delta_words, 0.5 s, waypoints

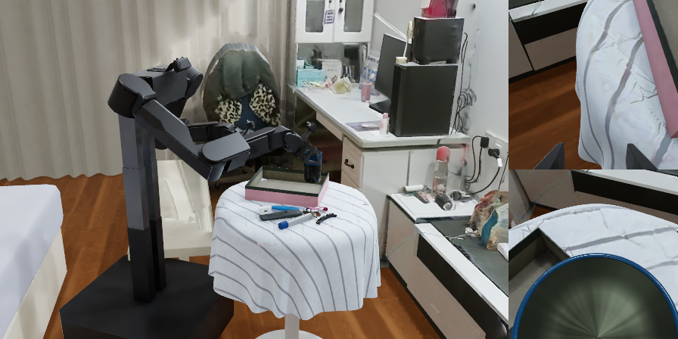R 221 623 1825, 68 64 35, 44 2 -90, 66. L 15 696 2129, 82 50 -28, -33 1 -95, 35. Camera 788, 0 34 94, 100 0 0

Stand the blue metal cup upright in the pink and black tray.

R right 16 down 18 away 84 tipnear 1 ccw 6 tipright 1 close 41 L right 0 tipaway 0 close 1
